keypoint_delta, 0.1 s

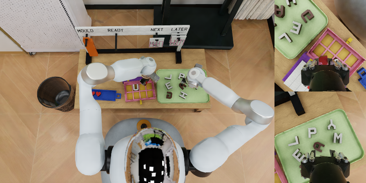R 335 1286 444, 7 98 16, 92 0 -39, 50. L 51 1294 460, 0 100 1, -69 1 -72, 33. Camera 1584, -1 96 29, 100 1 0

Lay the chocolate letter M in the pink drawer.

R555508501500499506503500492 L524510507506499509490499495
